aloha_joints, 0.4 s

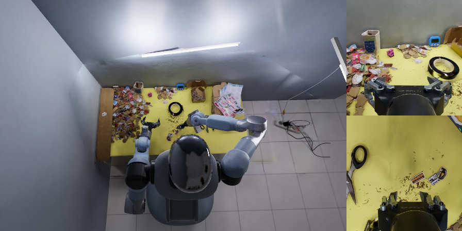R joints -1 50 -69 102 -73 34 -30, 366 -14 43, 10 38 -92, -53 80 27, 58. L joints 88 -80 -31 -116 -6 30 7, 429 205 111, 82 -14 -55, -17 -99 1, 103. Camera -22 53 1408, 33 -1 -94, -2 -100 0
[1.531, -1.403, -0.543, -2.030, -0.101, 0.520, 0.118, 1.00, -0.016, 0.871, -1.198, 1.772, -1.266, 0.597, -0.527, 0.56]

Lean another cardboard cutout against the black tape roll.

[1.531, -1.403, -0.543, -2.030, -0.101, 0.520, 0.118, 1.00, 0.059, 0.916, -1.376, 1.870, -1.490, 0.550, -0.534, 0.56]
